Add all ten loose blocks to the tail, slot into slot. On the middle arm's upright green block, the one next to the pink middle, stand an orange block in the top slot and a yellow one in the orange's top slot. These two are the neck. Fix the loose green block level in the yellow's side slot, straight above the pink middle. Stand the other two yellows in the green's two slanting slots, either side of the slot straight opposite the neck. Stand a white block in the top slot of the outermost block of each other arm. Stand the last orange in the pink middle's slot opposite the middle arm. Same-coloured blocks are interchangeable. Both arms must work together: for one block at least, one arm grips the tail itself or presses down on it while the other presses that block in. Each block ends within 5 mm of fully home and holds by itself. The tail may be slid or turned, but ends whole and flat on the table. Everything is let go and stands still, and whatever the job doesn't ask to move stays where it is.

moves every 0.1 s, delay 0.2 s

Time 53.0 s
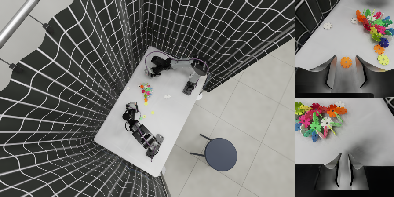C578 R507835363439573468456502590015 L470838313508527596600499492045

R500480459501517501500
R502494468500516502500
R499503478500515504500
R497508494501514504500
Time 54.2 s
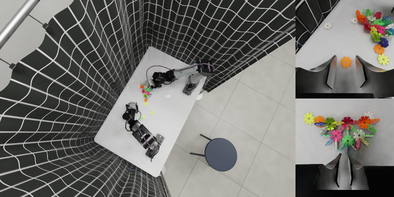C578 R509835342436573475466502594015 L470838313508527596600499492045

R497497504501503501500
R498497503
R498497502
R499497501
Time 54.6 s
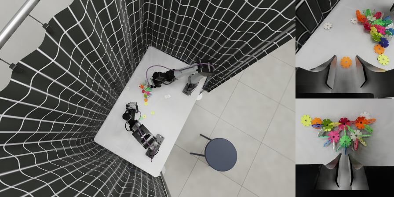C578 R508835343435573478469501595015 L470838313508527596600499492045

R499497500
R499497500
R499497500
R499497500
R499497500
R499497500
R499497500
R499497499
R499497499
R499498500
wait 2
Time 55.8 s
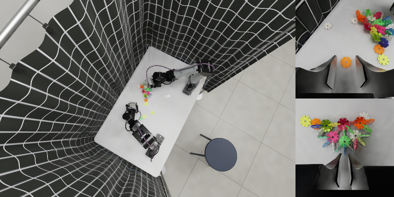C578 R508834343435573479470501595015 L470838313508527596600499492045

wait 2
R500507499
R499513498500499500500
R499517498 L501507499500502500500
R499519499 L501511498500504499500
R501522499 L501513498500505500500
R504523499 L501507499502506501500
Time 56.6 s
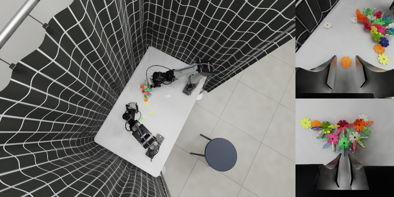C578 R507834343433571479470500595015 L471841313509529595600497492045

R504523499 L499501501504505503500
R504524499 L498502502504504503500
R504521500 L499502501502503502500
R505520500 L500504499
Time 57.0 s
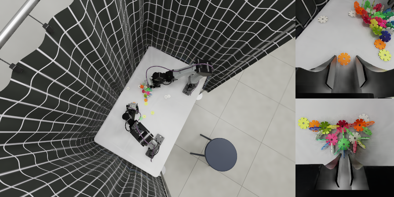C578 R506837343433571479470500595015 L471843312512528595599498488045

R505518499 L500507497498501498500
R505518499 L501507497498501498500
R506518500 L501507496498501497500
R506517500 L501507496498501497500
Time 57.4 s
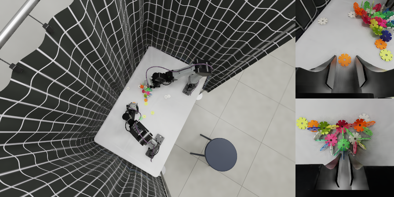C578 R506838343433571479470500595015 L471843313512528595599499488045

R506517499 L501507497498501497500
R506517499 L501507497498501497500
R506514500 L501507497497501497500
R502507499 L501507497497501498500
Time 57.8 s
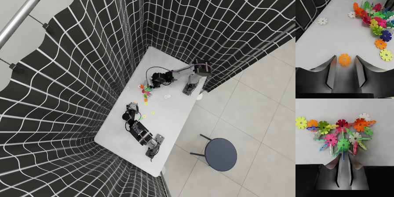C578 R507841343434572479470501595015 L471843313513527595599499487045

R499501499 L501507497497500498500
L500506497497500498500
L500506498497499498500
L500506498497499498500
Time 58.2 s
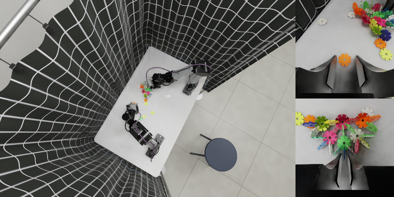C578 R507842343434572479470501595015 L471843313514527595599500486045

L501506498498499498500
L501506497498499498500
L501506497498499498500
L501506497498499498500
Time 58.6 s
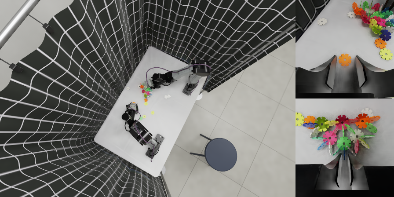C578 R507842343434572479470501595015 L471843313515527595599499485045

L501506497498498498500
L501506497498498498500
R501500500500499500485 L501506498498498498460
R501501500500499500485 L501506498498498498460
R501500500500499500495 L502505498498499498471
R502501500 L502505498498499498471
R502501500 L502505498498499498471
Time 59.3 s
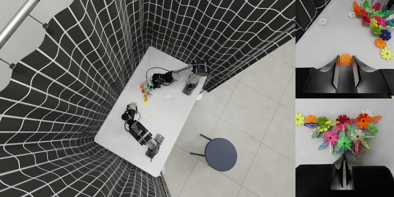C578 R507842343434572478470501595002 L471843313514527595599500485030

R502501500 L502505498498499498490
R505497500 L499493503502500502490
R508492499500498498499 L496481508507501506490
R518491503500495498499 L498477506506501504490
R527489507500491498499 L499474504504501503490
R537491512500488499499 L500465504502501500490
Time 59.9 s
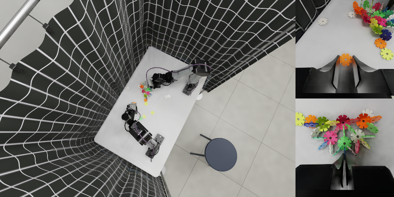C578 R508842343435572477467501595002 L471843313514527595599500485030

R542492517499486500499 L501457504501501497490
R546495516499484500499 L510452512498502490490
R548496514499483499499 L519453519495502483490
R548496511498481499499 L535458525489503475490
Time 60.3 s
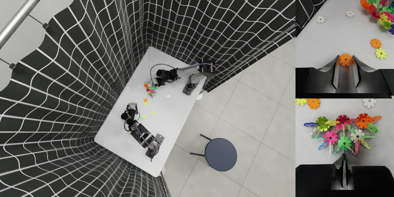C578 R520840349437573472459500591002 L472839312516531594599491486030

R550497510498480499499 L550463529484504469490
R551497509497480499499 L554469530479502467490
R552498507497480499499 L553473529477500467490
R548497504496481500499 L551480528474499468490
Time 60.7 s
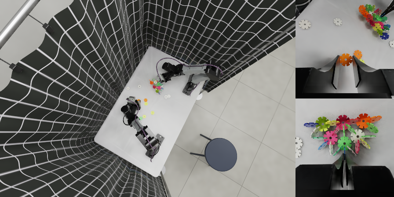C578 R533840358441573465447499585002 L485833320531541586591461486030

R544495502496482500499 L551489527471498468490
R535492499496484501499 L552497526467497469490
R528490498496486501499 L553497525465496471490
R518488498496490501499 L553498527464495475490
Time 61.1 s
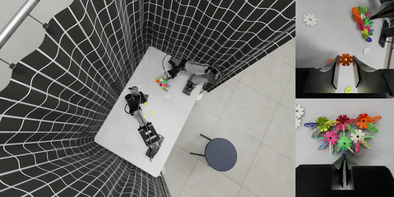C578 R546841363447574458437499578002 L501831328547553571573432502030

R513488498496493501499 L554500528464495478490
R507488496495495501499 L550505526466495482490
R504488494495497501499 L546508524468495485490
R502488493495499500499 L539508522475495489490
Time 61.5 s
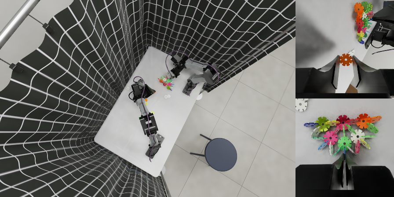C578 R551841365450574455431498573002 L517836338560564549556424533030

R501488494495500500499 L534506523481496492490
R501488494495501500499 L527501521489497495490
R501488495495501500499 L521497521496499497490
R501490495495501500499 L514492516
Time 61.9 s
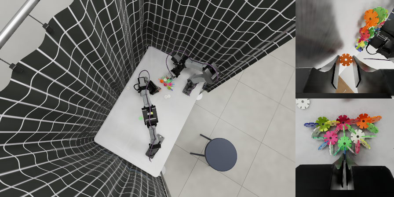C578 R551841365451573453430498571002 L528843343564569533548430554030

R502493495496501499499 L508488514504499499490
R502496495497500499499 L506487512505499499490
R502498497 L505487512506500500490
L505487512506500500490
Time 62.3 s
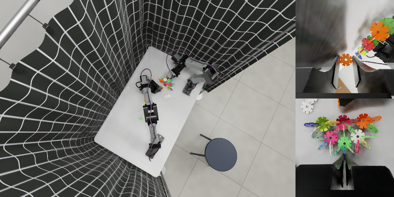C578 R551839364451572451430501572002 L530844344565570530546433558030

L505487512507501500490
L505487511506501500490
L504489509506501500490
L502491507505500500490
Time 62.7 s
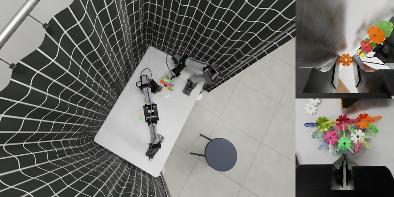C578 R551838363451571450430502572002 L531843345565570531546432557030

L500493505504500500490
L500494504503500499490
L500494502
L500495502
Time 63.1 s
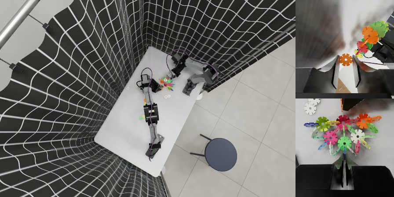C578 R551838363451571450430502572002 L531842346565569532546431556030

L500495501
L500495501
L500495500
L500496500
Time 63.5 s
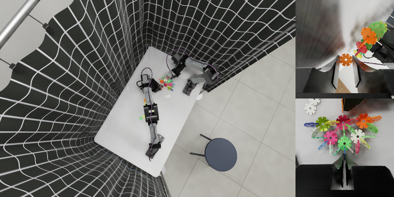C578 R551838363451571450430502572002 L531842347565569532546431555030

L500496500
L499497500
L499497500
L499497500
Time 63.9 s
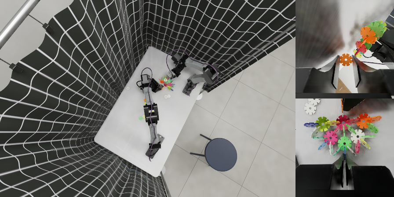C578 R551838363451571450430502572002 L531842347565568532546430555030

L500497500
hold
hold
hold
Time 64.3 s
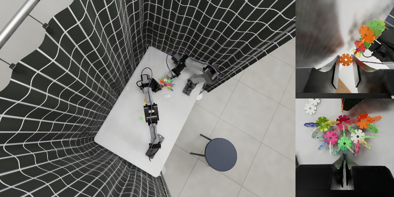C578 R551838363451571450430502572002 L531841347565568533546430555030

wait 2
L501500501501500500490
L502499502503501499490
L503498504
L504499505
L505500505
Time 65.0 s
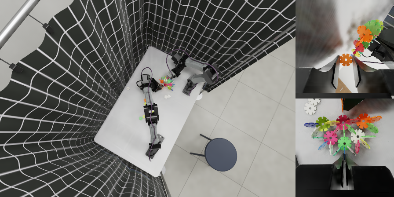C578 R551838363451571450430502572002 L532841348566567534546429553030

L505500505
L505501505
L505501504
L504502504
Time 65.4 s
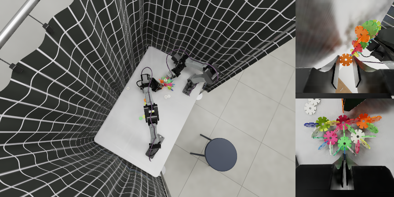C578 R551838363451571450430502572002 L532840348566567534545428553030

L503502503
L503503503
L503504502
L502504501
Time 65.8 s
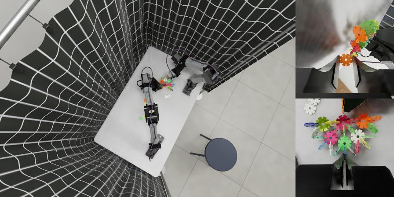C578 R551838363451571450430502572002 L532839349566567535546428552030

L501504501
L500505500
L499506499
L499506499
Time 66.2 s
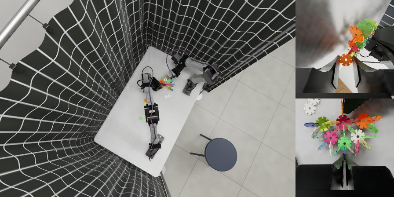C578 R551838363450571450430501572002 L533839349566566535546427551030

L500506499
L500506499
L500506499
L500505499
L500504499
L500502499
hold
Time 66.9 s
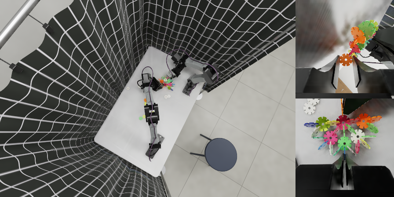C578 R551838363450571450430501572002 L533840349566566535546428552030

hold
L500502499
L500503499
L499503499
L500503499
L500502499
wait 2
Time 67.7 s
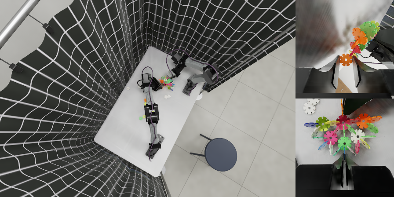C578 R551838363451571450430501572002 L533841349566566535546428552030

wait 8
L501501500
L502500502
L502501502
L501500502
L501499502
L501498502
L501498502
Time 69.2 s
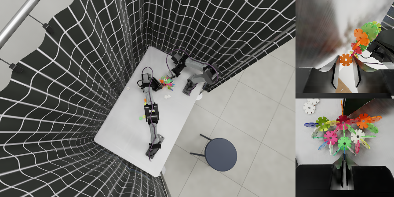C578 R551838363451572451430501572002 L533841349566567534545428552030

L501498502
L501498502
L501497502
L501497502
L501497501
L501497500
L500498500
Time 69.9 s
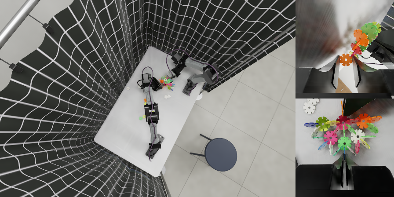C578 R551839363451572451430501572002 L533841350566567534545428552030

L500498500
L500498500
L500498500
L500498500
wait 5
L500498500
L500497500
L500497500
L500497500
L500497500
L500497500
L500497501
L500497501
L500497501
hold
hold
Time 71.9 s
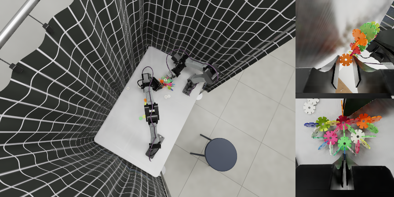C578 R551838363451572451430501572002 L533841350566567534545428552030

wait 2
L500499501
L501499501
L502498502
R499500499 L502498503
R498497496497500502499 L505495506502500500490
R496495492496500504499 L508492509505501499490
R492491486492499506499 L515486516509502497490
R489486480488498509499 L521479522513503495490
